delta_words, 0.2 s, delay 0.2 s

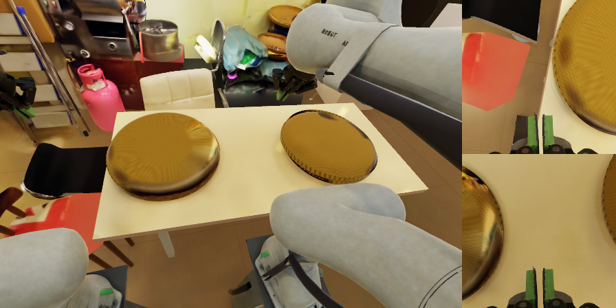R 193 354 532, -13 93 35, 99 13 2, 8. L -430 363 381, -4 94 34, 90 -11 42, 7. Camera 713, 9 77 63, 99 -11 0

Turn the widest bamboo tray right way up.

R left 36 down 50 away 37 tipnear 13 cw 16 tipleft 8 close 8 L left 3 down 51 away 37 tipnear 7 ccw 16 tipright 12 close 6
